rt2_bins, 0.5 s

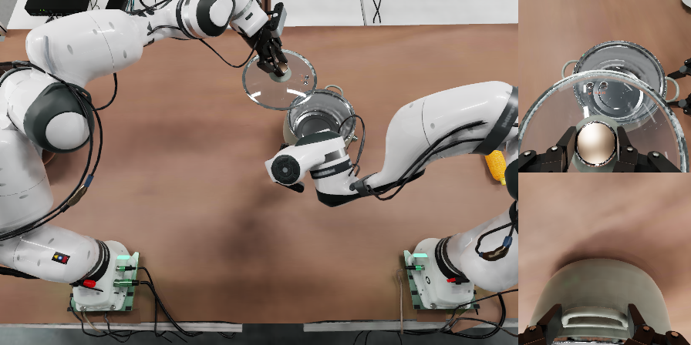R 339 -120 120, 49 -26 -83, 43 90 -3, 73. L 540 -36 303, -14 -53 -84, -97 24 1, 46. Camera -96 20 1060, 36 2 -93, 0 -100 -2

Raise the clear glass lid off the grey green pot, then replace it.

0 128 128 128 128 128 128 145 139 175 130 128 129 127 237
